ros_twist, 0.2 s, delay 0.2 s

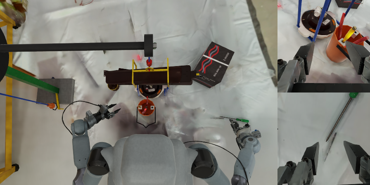R 181 -603 113, 48 3 -87, -81 -37 -46, 41. L 279 231 267, 49 -71 -51, -67 -68 30, 49. Camera 127 -7 1591, 19 7 -98, 1 -100 -6

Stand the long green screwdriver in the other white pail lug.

right_twist: {linear: {x: 0.002, y: -0.107, z: -0.020}, angular: {x: 0.04, y: 0.22, z: -0.39}}
right_gripper: {position: 0.046}
left_twist: {linear: {x: 0.000, y: 0.000, z: 0.000}, angular: {x: 0.00, y: 0.00, z: 0.00}}
left_gripper: {position: 0.050}
